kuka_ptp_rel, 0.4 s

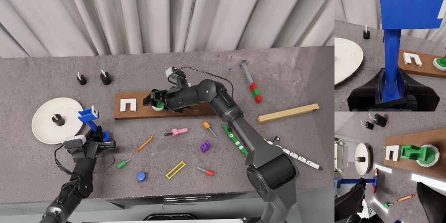R joints 28 109 -99 43 56 8, 390 36 143, 20 72 -67, 13 -70 -71, 90. L joints -16 63 -19 -38 -23 17, 319 246 88, 93 -5 -36, 3 -98 20, 18. Camera 2 9 852, 45 -1 -89, -3 -100 0

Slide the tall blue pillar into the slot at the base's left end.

R: PTP_REL {A1 0.06, A2 0.01, A3 -0.01, A4 -0.15, A5 -0.41, A6 0.18}
R: GRIP(90.3)
L: PTP_REL {A1 -8.45, A2 8.69, A3 -3.28, A4 -5.64, A5 -6.91, A6 7.97}
L: GRIP(0.0)
